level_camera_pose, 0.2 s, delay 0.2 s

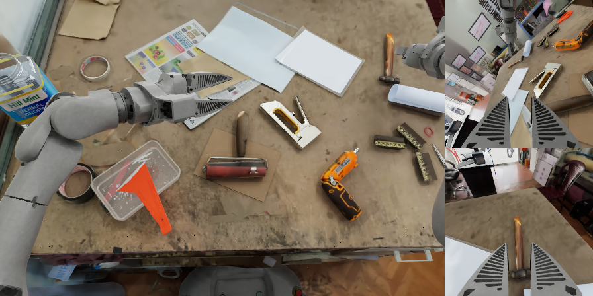R 560 655 595, 20 70 69, 96 1 -28, 45. L 27 576 400, 79 41 46, 5 70 -71, 44. Camera 762, 3 92 40, 100 -3 0
R640664399520570569596501472045 L507644350579541546505570429044

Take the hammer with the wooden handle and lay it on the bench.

R640664399520570569596500472046 L507644350579541546505570429045
